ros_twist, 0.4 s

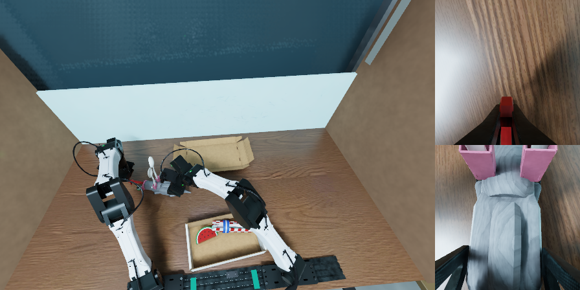R 386 216 71, 15 63 -76, 97 -25 -2, 62. L 445 441 80, 2 15 -99, 97 -25 -2, 10. Camera -45 9 872, 65 -4 -76, -8 -100 -2

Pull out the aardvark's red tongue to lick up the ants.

right_twist: {linear: {x: -0.006, y: 0.022, z: -0.047}, angular: {x: -0.02, y: 0.04, z: -0.03}}
right_gripper: {position: 0.021}
left_twist: {linear: {x: -0.027, y: 0.061, z: -0.051}, angular: {x: -0.03, y: 0.05, z: 0.08}}
left_gripper: {position: 0.000}
